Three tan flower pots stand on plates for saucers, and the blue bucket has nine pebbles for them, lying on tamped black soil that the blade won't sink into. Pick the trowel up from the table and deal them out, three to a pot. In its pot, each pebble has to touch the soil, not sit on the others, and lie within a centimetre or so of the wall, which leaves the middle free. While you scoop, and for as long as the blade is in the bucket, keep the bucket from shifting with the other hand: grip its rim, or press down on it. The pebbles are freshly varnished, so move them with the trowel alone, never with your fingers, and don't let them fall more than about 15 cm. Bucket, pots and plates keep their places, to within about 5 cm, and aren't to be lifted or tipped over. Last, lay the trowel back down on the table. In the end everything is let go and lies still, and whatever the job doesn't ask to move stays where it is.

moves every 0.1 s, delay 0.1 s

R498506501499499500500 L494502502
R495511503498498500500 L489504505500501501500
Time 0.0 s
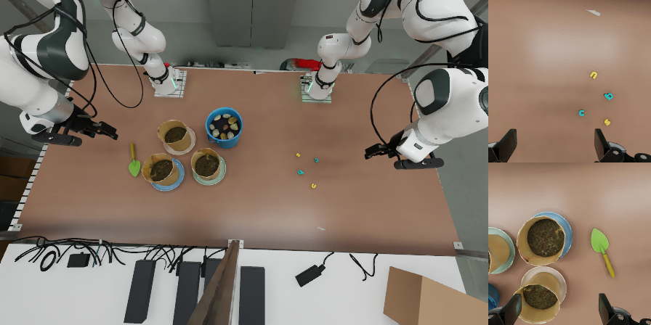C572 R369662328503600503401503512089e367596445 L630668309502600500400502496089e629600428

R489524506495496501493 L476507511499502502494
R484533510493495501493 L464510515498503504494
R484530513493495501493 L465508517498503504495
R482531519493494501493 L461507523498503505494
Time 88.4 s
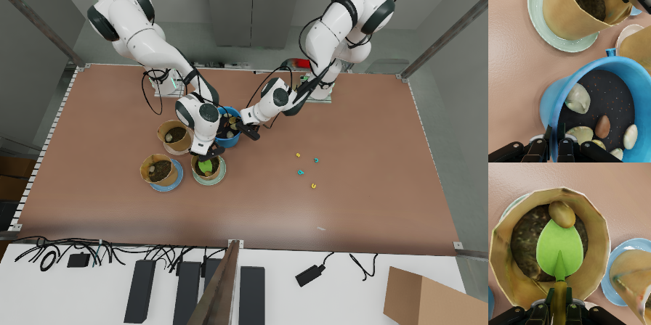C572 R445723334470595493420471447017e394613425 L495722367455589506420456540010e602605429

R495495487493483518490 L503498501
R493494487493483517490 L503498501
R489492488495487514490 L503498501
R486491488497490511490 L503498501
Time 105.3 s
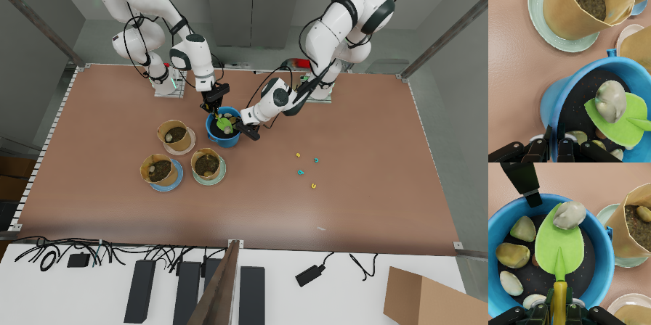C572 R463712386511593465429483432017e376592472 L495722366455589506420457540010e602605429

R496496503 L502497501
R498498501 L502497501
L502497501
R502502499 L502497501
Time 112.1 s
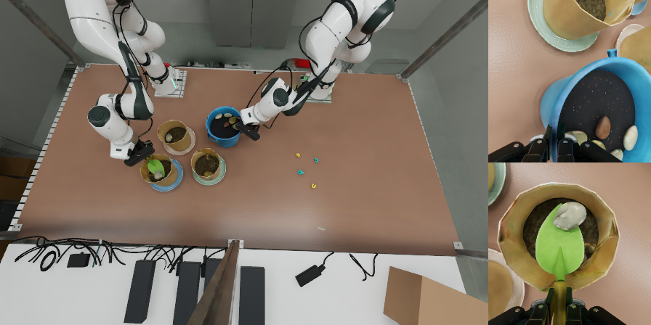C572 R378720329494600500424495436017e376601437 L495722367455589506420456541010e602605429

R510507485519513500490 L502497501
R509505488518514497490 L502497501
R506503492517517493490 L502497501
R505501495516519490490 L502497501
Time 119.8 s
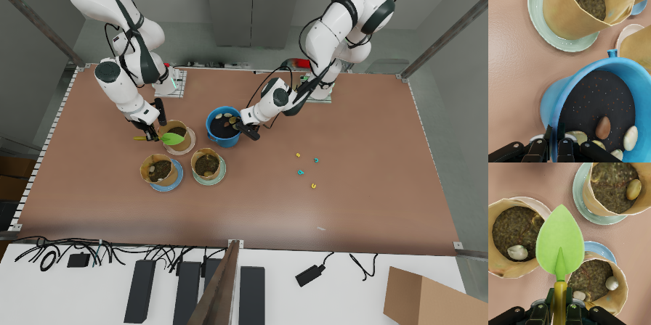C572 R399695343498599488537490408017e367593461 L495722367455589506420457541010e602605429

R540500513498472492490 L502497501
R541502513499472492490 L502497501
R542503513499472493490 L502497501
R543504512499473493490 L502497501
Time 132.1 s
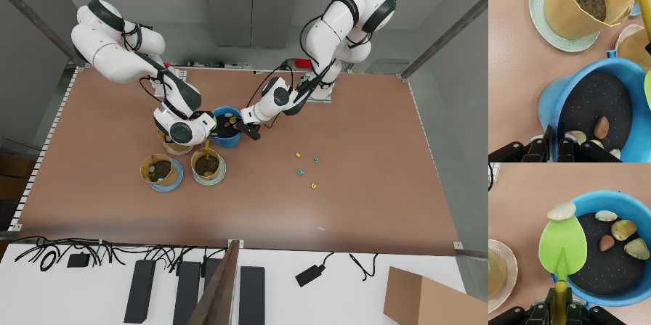C572 R454711358506589546600495496017e369620410 L496721367455589506419457540010e603605429

R457499500496506502490 L500504500
R455499499496506502490 L500504501
R451500498496507502490 L500504500
R458500499496506502490 L500504500
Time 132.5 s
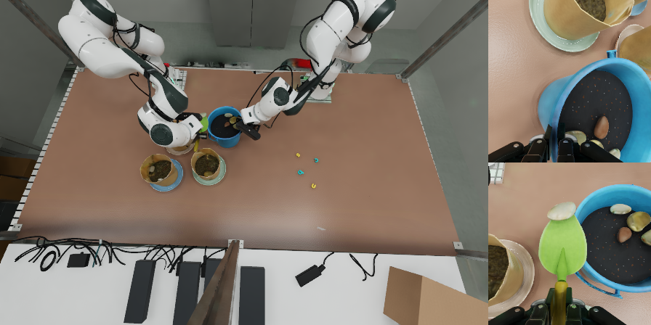C572 R442710355510589545599494490017e363616414 L496721367455589506419457540010e603605429

R456500499496507503490 L500504500
R455500499496507503490 L500504500
R452500498496508503490 L500504500
R459500500496506503490 L500504501
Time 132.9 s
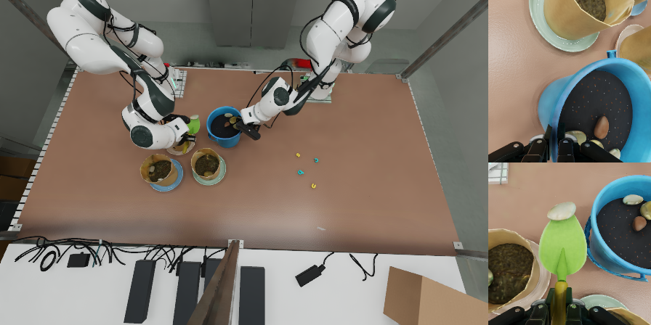C572 R430710352513589544598494483017e358613418 L496721367455589506419457540010e603605429

R457501500496506503490 L500504501
R455502499496507503490 L499503501
R451502498496508503490 L499502501
R459502500496506503490 L499502501
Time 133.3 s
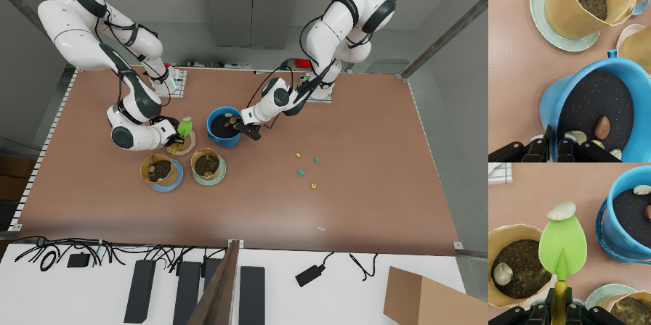C572 R418710350516589543597494476017e354610422 L496722366455589507419457540010e603605429

R457505500496507503490 L499502501
R456508500496507504490 L499502501
R454509499496508504490
R452514501494508504490
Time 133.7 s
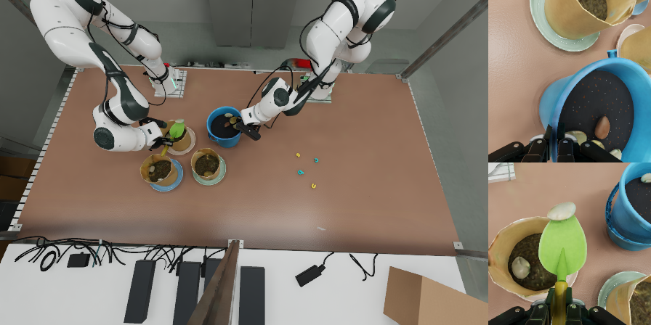C572 R407711348519589541595493469017e351609425 L496722366455589507419457540010e603605429

R452517502492508505490
R462519510488506507490
R472518518484505509490
R484515527479503513490
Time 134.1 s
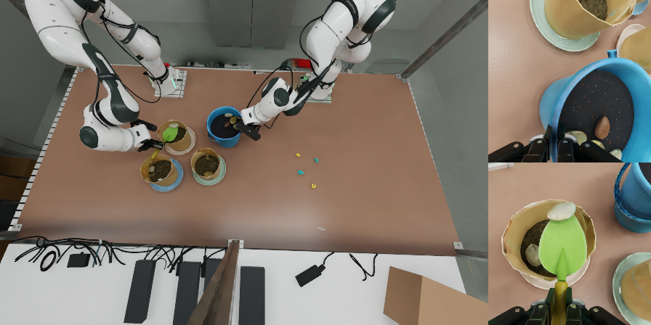C572 R396716346523591534592491462017e350606430 L496722366455589507419457540010e603605429

R491512535476502517490
R490511538476502523490
R484511538476503528490
R478510534478505529490
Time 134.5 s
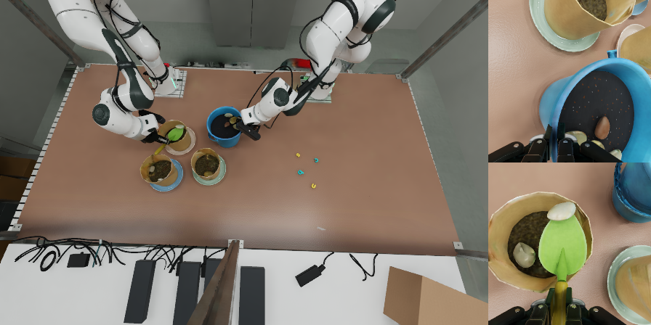C572 R401719351519597515592488462017e363598444 L496722366455589506419457540010e603605429

R476507528479507528490
R476504522483509526490
R479503519487511524490e555506548
R480502514492513523490e541508530
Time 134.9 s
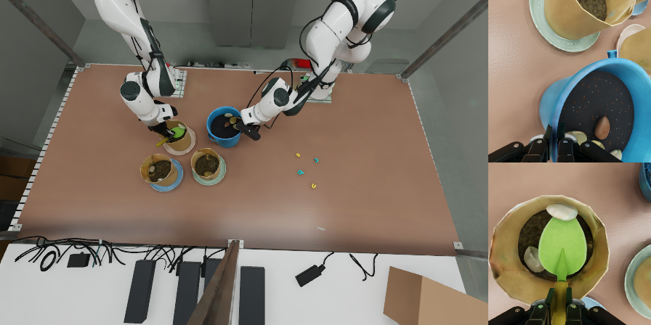C572 R401722358497600499591502459017e384594461 L496722366455589506419457540010e603605429

R480501511496515523490
R479501508500517524490
R478500506503519525490
R477497504504518523490
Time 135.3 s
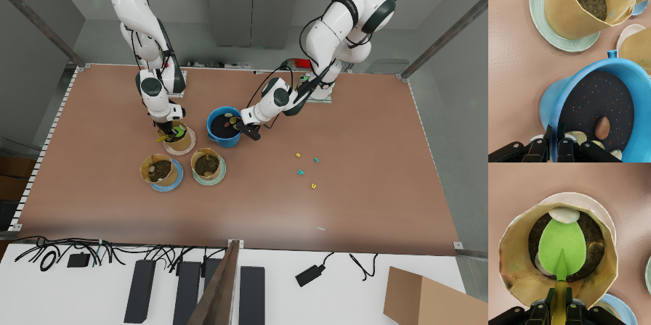C572 R400722362478598498583517446017e392596464 L496722366455589506419457540010e603605429

R477495503504517522490
R474494502502513519490
R472492501500509517490
R469489496497503512490
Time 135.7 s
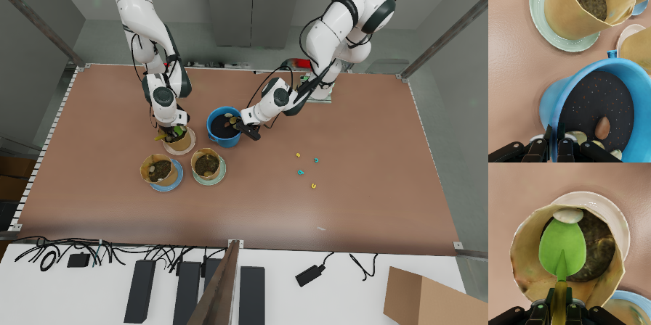C572 R398721363467594508570531436017e396598460 L496722366455589506419457540010e603605429

R468485492495498508490
R469478484494493501490
R471474481495489495490e479491515
R470472480496487490490e477490516
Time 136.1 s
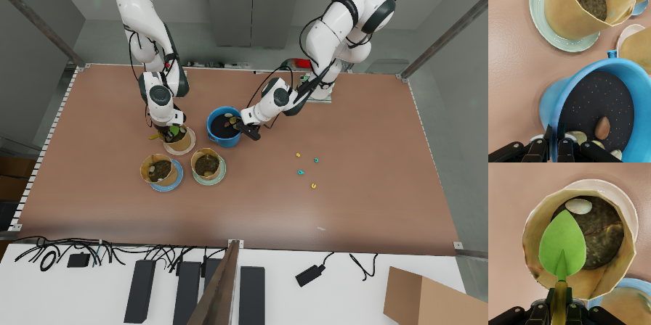C572 R393716360465593506570530436017e396598462 L496722366455589506419457540010e603605429

R470472482497487486490
R467476489499492485490
R464478495499496486490
R464481499499499489490
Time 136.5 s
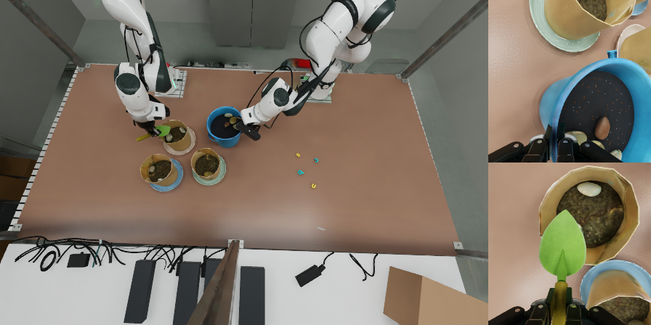C572 R384706355478598500580518443017e390595466 L496722366455589506419457540010e603605429

R466483505499501492490
R470485509499502495490
R474485510498503497490
R478486511498503499490e502500518
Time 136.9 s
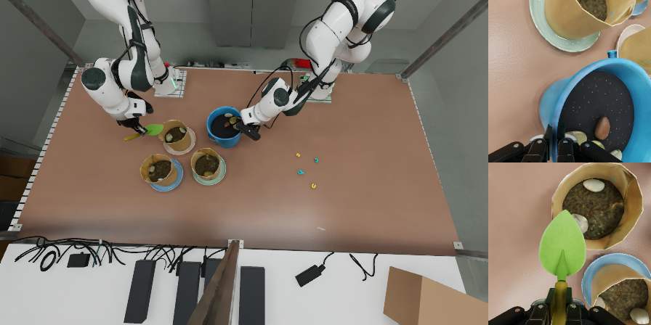C572 R375702354490600501582508443017e387594467 L496722366455589506419457540010e603605429

R480486511498502500490e503500519
R483488511
R484490511498501501490
R484491511
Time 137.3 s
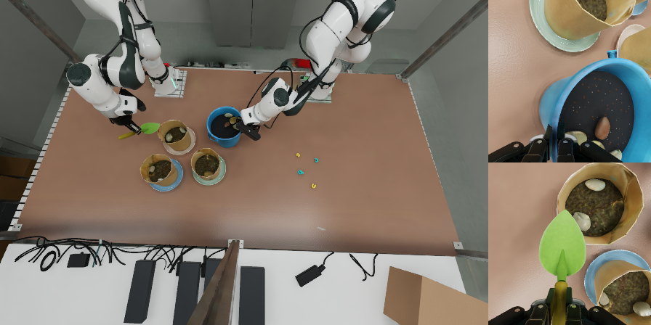C572 R372699354494600501581505441017e385594468 L496722366455589506419457540010e603605429

R484490511498502502490
R484490512498502502490e504501517
R486491511e502500516
R489493511
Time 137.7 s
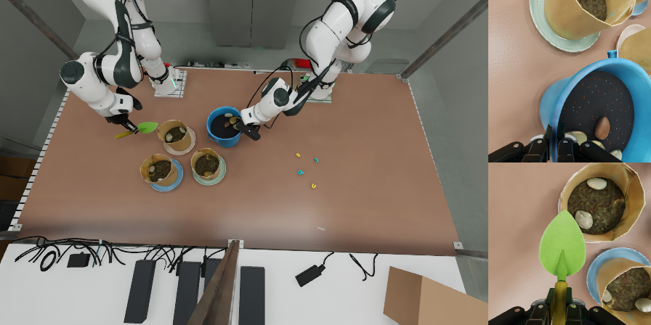C572 R369697354496600500580504440017e384594469 L496722366455589506419457540010e603605429

R490495510499501503490
R490497510499501503490
R490498510499501504490
R490498509499501504490
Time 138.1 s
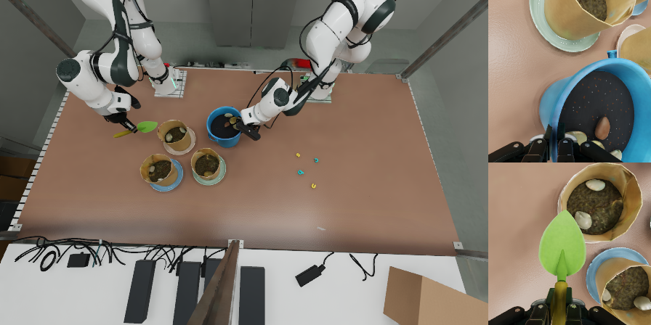C572 R369696355497600500580502440017e383593470 L496722366455589506419457540010e603605429

R491498509499500504490
R492497507499500504490
R494498504499500503490
R496499501
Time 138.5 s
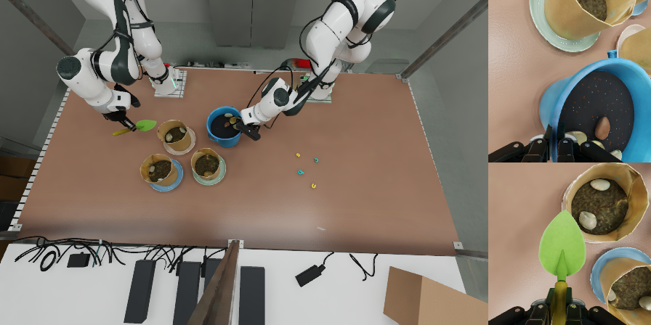C572 R367696357495600500579504439017e384594472 L496722366455589506419457540010e603605429

R498500499
R500501497
R500502497
R501502497
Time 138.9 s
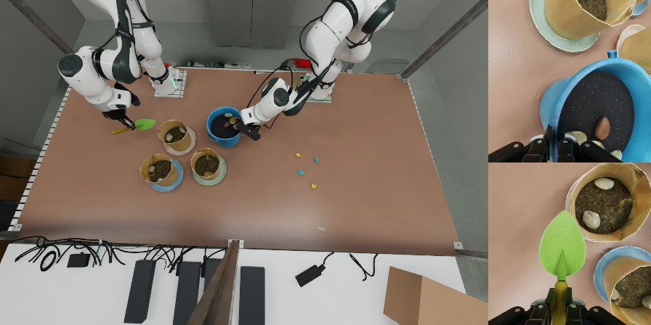C572 R366695358493600499579505439017e385594474 L496722366455589506419457540010e603605429

R501502497
R501502497
R501502497
R501502498
R501502498
R501502498
R501502498
R501501498
R501501498
hold
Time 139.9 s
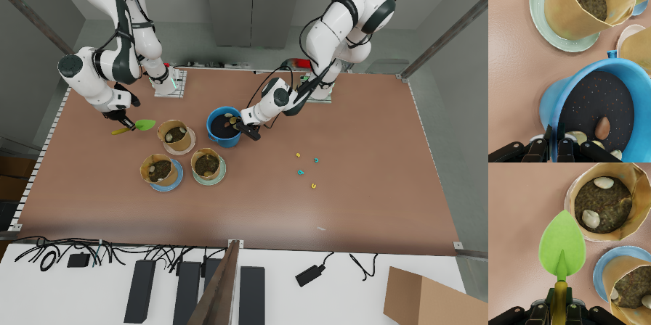C572 R366696358493600499579505439017e385594473 L496722366455589506419457540010e603605429

R501499498
R501498499
R501498499
R500498499
R506497500
R512496501500500499490
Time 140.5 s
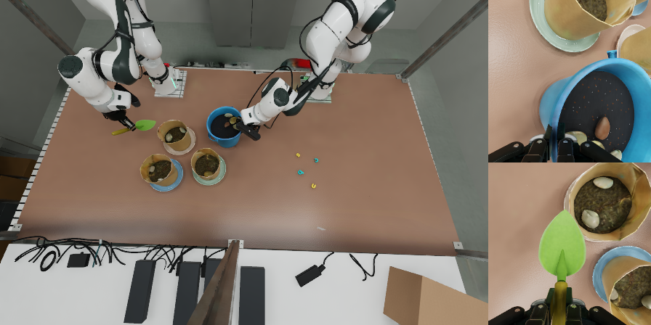C572 R366696357494600499579504439017e385594473 L496722366455589506419457540010e603605429

R527495504499499497490
R540495508498499495490
R537495509499500494490
R541494511498501494490e502501519
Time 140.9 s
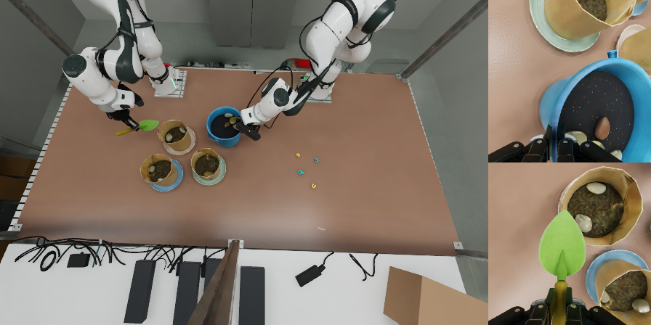C572 R373696357496600498581502441017e385594474 L496722366455589506419457540010e603605429

R542494513497501494490e502502522
R547494515497501493490
R550496517497501492490
R549497518496501493490
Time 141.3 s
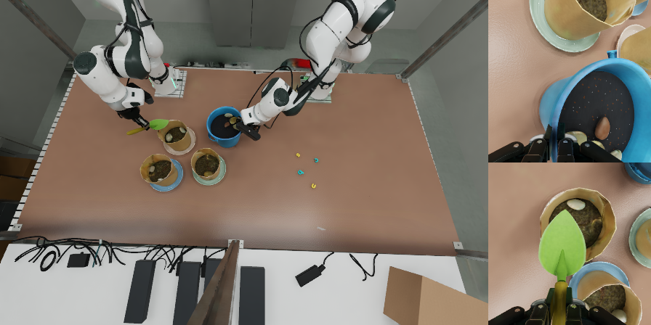C572 R386695358502600497582497443017e384594476 L496722366455589506419457540010e603605429

R547498519495501493490
R546499519495501494490
R545499520494502494490e506505530
R545500520494502494490e504505529
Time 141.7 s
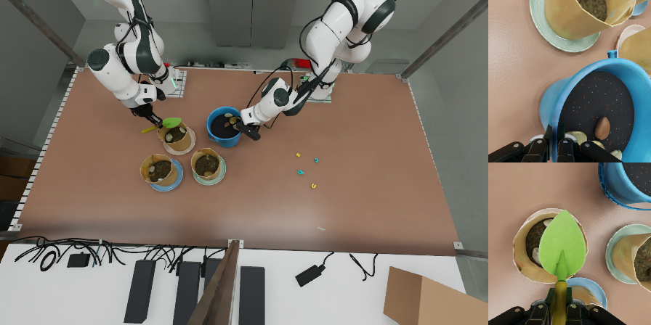C572 R402695360509599495582490444017e384594479 L496722366455589506419457540010e603605429

R545500520494502494490
R544500519495502494490
R542500518495502493490
R543500518494502493490
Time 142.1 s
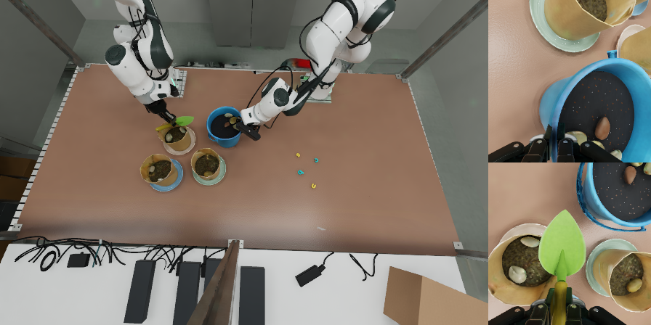C572 R417695363515599492582483445017e383594481 L496722366455589506419457540010e603605429

R543501518494502494490
R542502518494502494490
R527501515495503496490
R526502514496503496490
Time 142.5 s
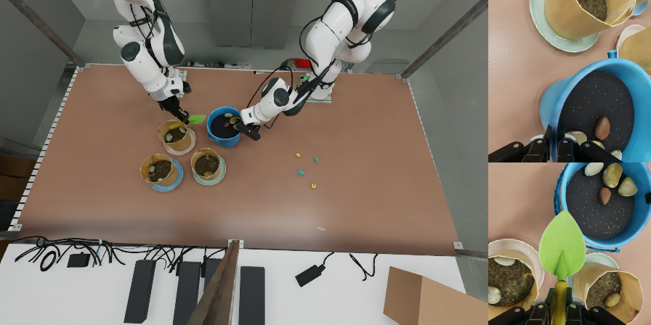C572 R432696366522597488581475447017e383594483 L496722366455589506419457540010e603605429

R528504513495503495490
R532505513495503495490
R533510514495502495490
R530514514496502495490e499500502
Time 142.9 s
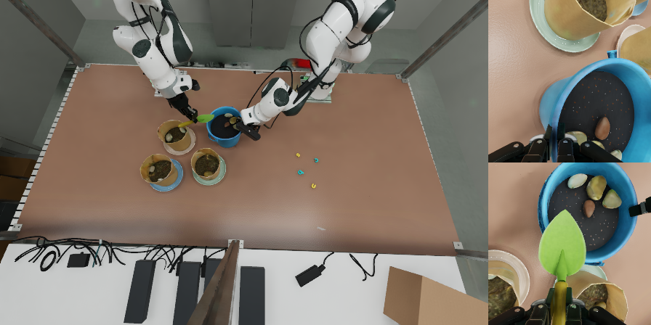C572 R442696368525595484580470448017e384594484 L496722366455589506419457540010e603605429

R526516511497502495490e498499497
R518514508499502496490
R514515506500502496490
R511514504500502496490
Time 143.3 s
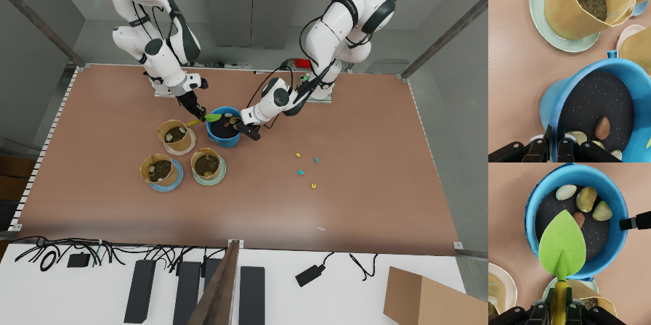C572 R450699370528594481580466450017e384594483 L496722366455589506419457540010e603605429

R510514504500503496490
R509513504500503497490
R508512505499503497490
R506510505499502497490
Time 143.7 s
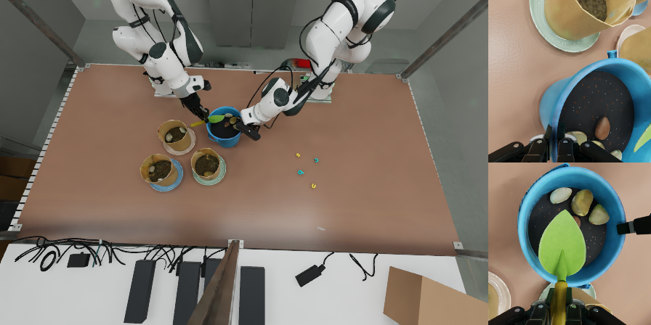C572 R454702370530594481579465450017e384594480 L496722366455589506419457540010e603605429

R505510505499502498490
R504510505500502498490
R504509504500502498490
R502508504500503498490
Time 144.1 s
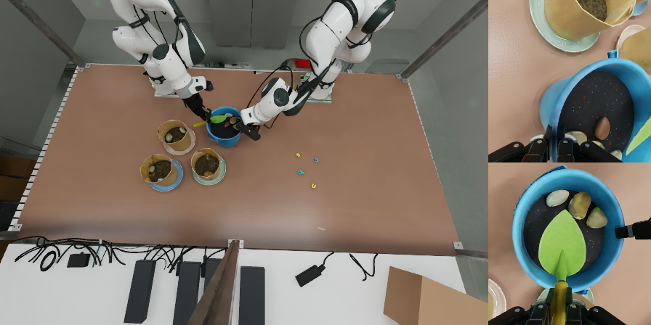C572 R456704371531593480579463450017e384594479 L496722366455589506419457540010e603605429

R500506503500503498490
R498505503500503498490
R497504503
R497504503
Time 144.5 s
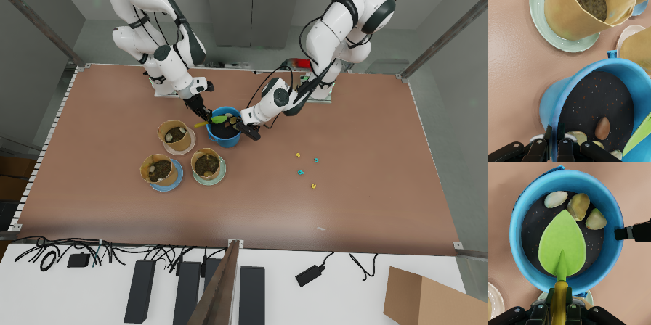C572 R457705371531593480578463450017e384594478 L496722366455589506419457540010e603605429

R497504503
R497504503
R498502503
R498500502
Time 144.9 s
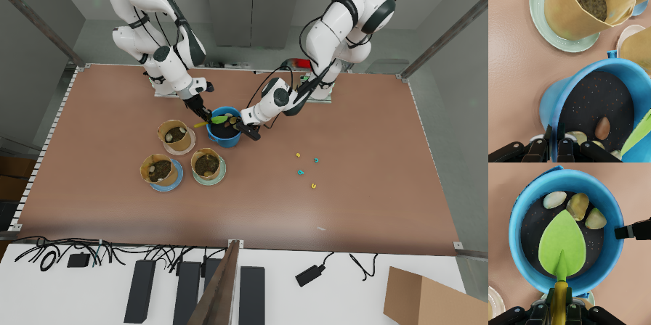C572 R457706372532593480576462448017e384594478 L496722366455589506419457540010e603605429

R499498501
R498497500
R498497500
R498497500
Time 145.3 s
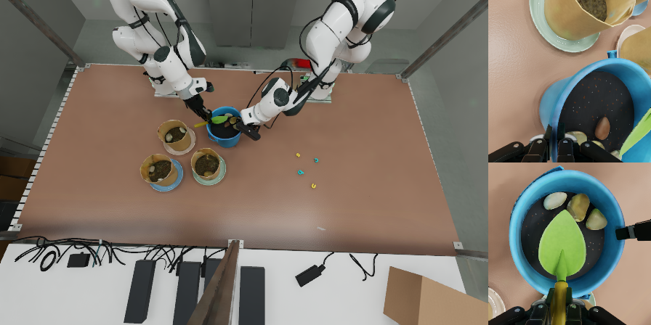C572 R457706372532592480576462448017e384594478 L496722366455589506419457540010e603605429

R498497500
R498498500
R498498500
R498499500
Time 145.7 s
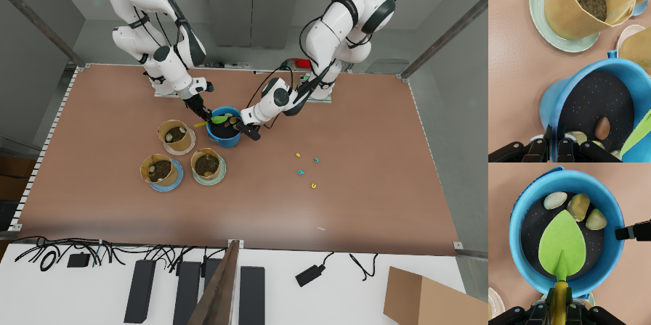C572 R457706372532592479576462448017e384594478 L496722366455589506419457540010e603605429

R498500501
hold
hold
hold
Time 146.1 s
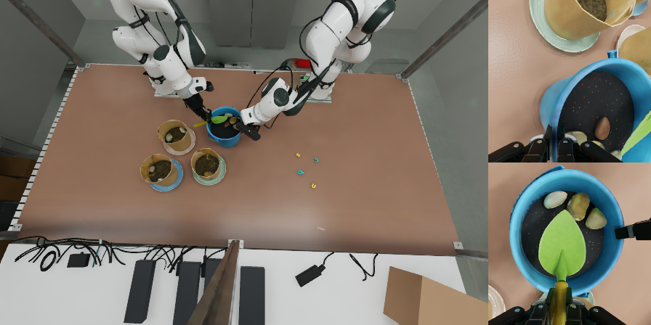C572 R456706372532592479577462448017e384594479 L496722366455589506419457540010e603605429

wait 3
R501505500
R501510501
R502518501501500500490
R503525500501501500490
R504527498
